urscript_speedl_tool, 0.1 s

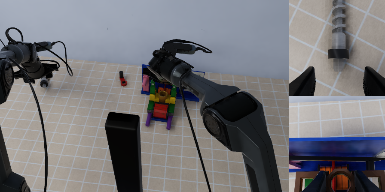R 78 641 668, 14 80 58, 98 -3 -20, 30. L -382 698 724, -13 89 43, 95 0 31, 47. Camera 766, 0 74 67, 100 0 0

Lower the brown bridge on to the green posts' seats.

speedl(in_tool([0.008, 0.012, 0.005, 0.00, 0.00, 0.00]), a=5) # right
rq_move(213) # right
speedl(in_tool([0.000, 0.000, 0.000, 0.00, 0.00, 0.00]), a=5) # left
rq_move(133) # left
